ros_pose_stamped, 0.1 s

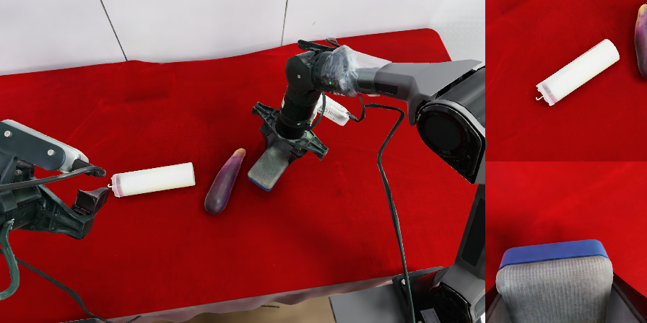R 314 -114 56, -12 14 -98, -74 -67 0, 49. L 200 216 292, 55 -26 -79, -51 -85 -8, 100. Camera -4 15 715, 42 -6 -90, -15 -99 0
right_pose: {position: {x: 0.3144, y: -0.1142, z: 0.0559}, orientation: {x: -0.910, y: 0.404, z: 0.081, w: 0.038}}
right_gripper: {position: 0.0488}
left_pose: {position: {x: 0.1997, y: 0.2161, z: 0.2918}, orientation: {x: 0.909, y: -0.265, z: 0.319, w: 0.048}}
left_gripper: {position: 0.0998}

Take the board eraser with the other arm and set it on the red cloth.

right_pose: {position: {x: 0.3241, y: -0.1049, z: 0.0880}, orientation: {x: -0.907, y: 0.410, z: 0.068, w: 0.063}}
right_gripper: {position: 0.0301}
left_pose: {position: {x: 0.2316, y: 0.1817, z: 0.2896}, orientation: {x: 0.903, y: -0.306, z: 0.299, w: 0.038}}
